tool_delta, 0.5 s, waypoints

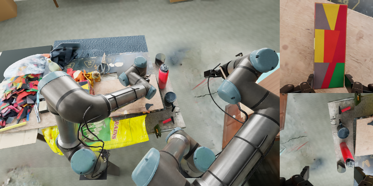R 382 622 461, -1 89 46, -100 -1 0, 87. L 3 962 587, 0 100 -1, 87 0 49, 63. Camera 1046, 0 86 50, 100 0 0

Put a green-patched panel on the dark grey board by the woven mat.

R500500500500500500501 L646540502500500521467
